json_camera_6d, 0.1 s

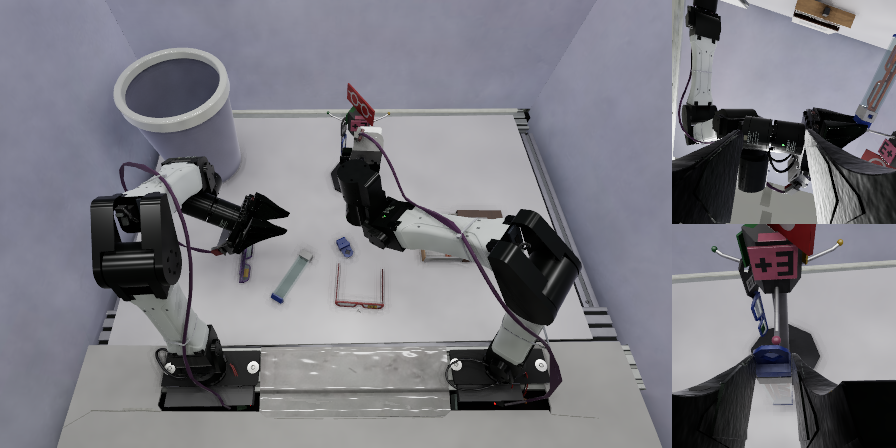R 49 -143 821, 2 -79 61, 100 3 2, 28. L -116 0 776, 87 37 32, 2 -69 73, 50. Camera 851, 0 -49 -87
{"right": {"position": [0.049, -0.143, 0.821], "rotation": [0.033, -0.611, -0.791, 0.999, 0.034, 0.016], "gripper": 0.028}, "left": {"position": [-0.116, 0.000, 0.776], "rotation": [-0.488, 0.626, 0.609, 0.025, -0.687, 0.726], "gripper": 0.050}}

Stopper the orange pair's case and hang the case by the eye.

{"right": {"position": [0.050, -0.144, 0.826], "rotation": [0.028, -0.618, -0.786, 0.999, 0.031, 0.011], "gripper": 0.000}, "left": {"position": [-0.116, 0.000, 0.776], "rotation": [-0.488, 0.626, 0.608, 0.025, -0.686, 0.727], "gripper": 0.050}}
